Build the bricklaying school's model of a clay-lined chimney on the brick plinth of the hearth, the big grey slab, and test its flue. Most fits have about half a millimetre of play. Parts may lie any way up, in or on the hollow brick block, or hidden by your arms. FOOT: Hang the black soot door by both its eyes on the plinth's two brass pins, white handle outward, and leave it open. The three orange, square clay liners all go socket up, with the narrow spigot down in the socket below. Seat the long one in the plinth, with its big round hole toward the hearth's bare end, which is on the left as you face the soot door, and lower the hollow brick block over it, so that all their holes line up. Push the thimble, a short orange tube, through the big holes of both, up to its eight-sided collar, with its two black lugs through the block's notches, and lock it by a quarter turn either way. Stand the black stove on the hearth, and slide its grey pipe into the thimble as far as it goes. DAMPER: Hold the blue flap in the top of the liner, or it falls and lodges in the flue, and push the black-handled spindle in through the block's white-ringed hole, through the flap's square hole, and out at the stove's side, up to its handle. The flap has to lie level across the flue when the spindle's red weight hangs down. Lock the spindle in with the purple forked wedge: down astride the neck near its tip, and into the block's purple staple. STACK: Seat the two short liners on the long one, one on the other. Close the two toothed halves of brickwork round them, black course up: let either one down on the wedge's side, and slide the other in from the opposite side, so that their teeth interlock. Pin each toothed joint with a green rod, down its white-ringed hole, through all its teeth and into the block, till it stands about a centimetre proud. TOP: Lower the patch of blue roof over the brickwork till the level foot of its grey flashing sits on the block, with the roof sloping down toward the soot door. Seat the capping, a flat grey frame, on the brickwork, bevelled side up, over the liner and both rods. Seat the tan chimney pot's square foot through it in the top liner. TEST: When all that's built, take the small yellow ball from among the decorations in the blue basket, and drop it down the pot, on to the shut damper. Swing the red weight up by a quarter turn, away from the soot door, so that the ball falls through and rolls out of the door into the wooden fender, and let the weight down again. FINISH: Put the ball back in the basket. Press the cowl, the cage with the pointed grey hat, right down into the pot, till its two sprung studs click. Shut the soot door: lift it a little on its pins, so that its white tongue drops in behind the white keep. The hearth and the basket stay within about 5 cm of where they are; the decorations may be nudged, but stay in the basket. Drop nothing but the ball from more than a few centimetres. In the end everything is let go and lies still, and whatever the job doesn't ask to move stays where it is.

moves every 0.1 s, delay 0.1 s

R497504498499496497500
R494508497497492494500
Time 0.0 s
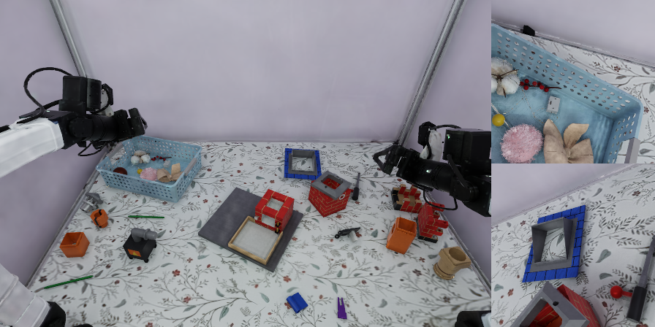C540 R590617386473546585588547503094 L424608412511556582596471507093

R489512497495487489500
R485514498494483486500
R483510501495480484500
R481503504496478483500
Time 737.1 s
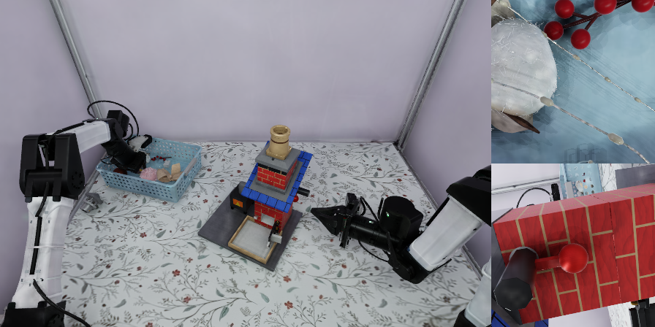C540 R542639367418512556503599484000 L410668437514592536592501461029

R494489472509496490500 L500495498
R493485468512495489500 L500494496499500500500
R494484468514493488500 L500489494498500500500
R494483468515492488500 L499484492
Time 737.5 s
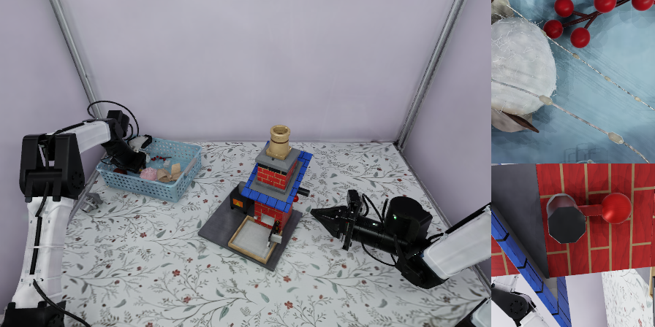C540 R539631359416509553507600495000 L410669437514592536592501461028

R496482476517492488500 L498477492498500500500
R496483480518491488500 L497469493
R497480489519490488500 L497462493499501500500
R495472496521490489500 L497457493
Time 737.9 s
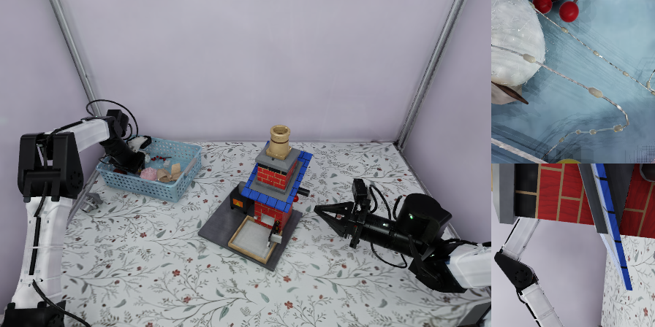C540 R538620352412504548513598515000 L410667433514594532592500461028

R495462506524490491500 L495450495
R497459512526491493500 L493448494503501501500
R499463517525492493500 L487444494505500502508
R499467520524493493500 L482443491507500504508
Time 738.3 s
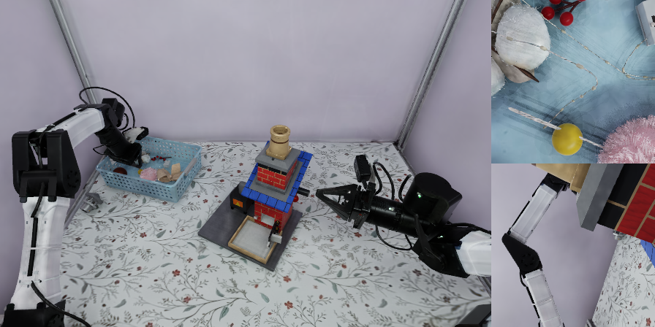C540 R538607353409499542516591538000 L409656432514594532592500461030

R497474522522494492500 L476446484508500506519
R497480522520495492500 L472452478509499507515
R497488517515495493500 L475467477506500506509
R497491517514496494500 L473477478507499507516
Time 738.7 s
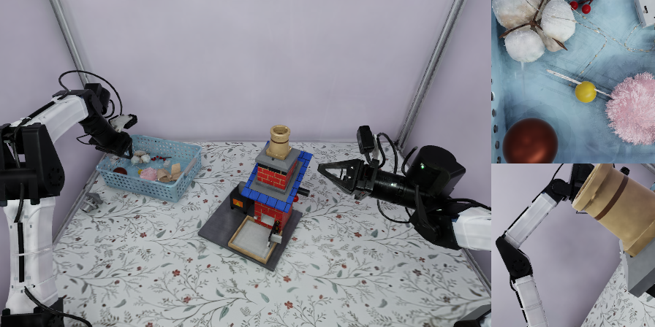C540 R538597360407494537517580557000 L404641426509592538592506462050

R497493518514497495500 L472486478507499507516
R496494518513497495500 L473494475505499507510
R496494519514498496500 L472495476507499507511
R496492519515498496500 L472497478508499507511
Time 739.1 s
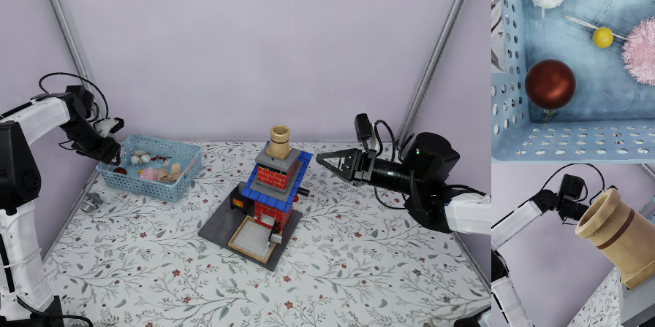C540 R538595365406494534519573565000 L397639416504592539592512463067

R496492518515498497500 L475501479507499506507
R495494517513499497500 L476506480506499506500
R495495515512499498500 L478510483506499506500
R495496513510499498500 L481514484504499505500
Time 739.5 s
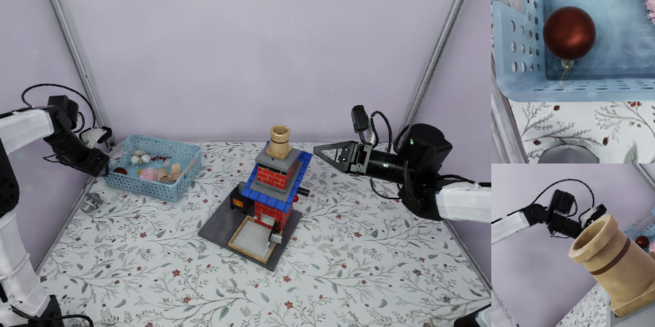C540 R537594370405494532520566572000 L391641406499591541592517466076

R496497512508499499500 L484512487504499504500
R497498510506500499500 L487509492504500503500
R498498508505500499500 L489507493503500503500
R498498507505500499500 L491505496502500502500
